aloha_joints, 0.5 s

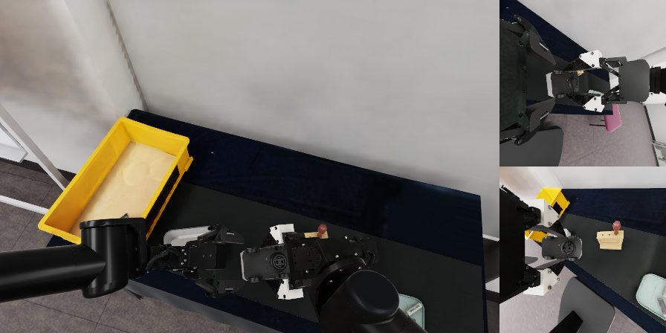R joints -38 -25 68 -96 -156 -30 -61, 448 64 183, 11 41 -91, -87 -40 -28, 73. L joints -42 59 -86 -103 30 9 -9, 423 106 229, 39 -64 -67, -92 -29 -25, 82. Camera 179 20 1058, 51 17 -84, 31 -95 0
[-0.730, 1.033, -1.508, -1.790, 0.527, 0.156, -0.163, 1.00, -0.667, -0.430, 1.180, -1.684, -2.720, -0.526, -1.072, 0.88]

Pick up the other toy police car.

[-0.730, 1.033, -1.508, -1.790, 0.527, 0.156, -0.163, 1.00, -0.966, -0.489, 1.450, -1.445, -2.405, 0.493, -0.832, 0.38]
